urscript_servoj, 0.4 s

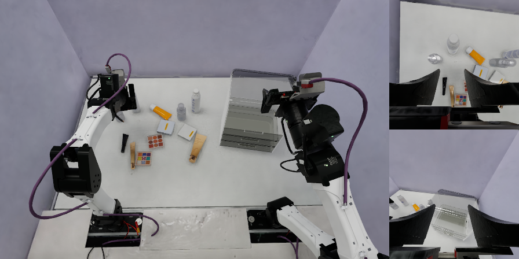R joints 19 47 68 -17 12 -3, 286 -248 438, 99 9 7, 9 -99 5, 86. L joints -3 94 75 -22 -2 -6, 453 290 168, 76 2 -65, 6 -100 5, 65. Camera -156 15 940, 52 -2 -85, -2 -100 1
servoj([0.3229, 0.8209, 1.1929, -0.2970, 0.2120, -0.0510]) # right
rq_move(0) # right
servoj([-0.0468, 1.6458, 1.3166, -0.3788, -0.0433, -0.1068]) # left
rq_move(62) # left

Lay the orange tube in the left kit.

servoj([-0.3558, 1.9785, 1.5812, -0.5130, -0.6339, -0.8735]) # left
rq_move(59) # left
